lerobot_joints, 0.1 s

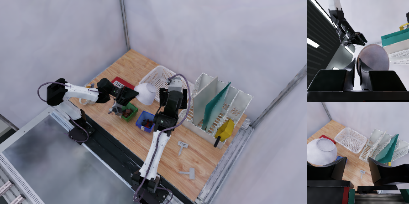R joints 16 74 100 -47 -12 -11, 333 -178 423, 81 46 -36, 52 -85 9, 74. L joints -35 76 41 61 52 100, 247 -4 381, 0 -97 26, 50 -22 -84, 6. Camera -169 -454 1235, 43 35 -84, 63 -78 0
{"right_j1.pos": 15.9, "right_j2.pos": 73.8, "right_j3.pos": 99.9, "right_j4.pos": -47.0, "right_j5.pos": -12.3, "right_j6.pos": -10.5, "right_grip.pos": 89, "left_j1.pos": -35.0, "left_j2.pos": 76.5, "left_j3.pos": 40.9, "left_j4.pos": 60.7, "left_j5.pos": 52.4, "left_j6.pos": 100.4, "left_grip.pos": 8}

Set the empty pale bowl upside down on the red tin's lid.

{"right_j1.pos": 18.3, "right_j2.pos": 80.0, "right_j3.pos": 110.7, "right_j4.pos": -55.9, "right_j5.pos": -14.7, "right_j6.pos": -0.4, "right_grip.pos": 93, "left_j1.pos": -35.0, "left_j2.pos": 76.4, "left_j3.pos": 41.0, "left_j4.pos": 60.7, "left_j5.pos": 52.4, "left_j6.pos": 100.4, "left_grip.pos": 0}
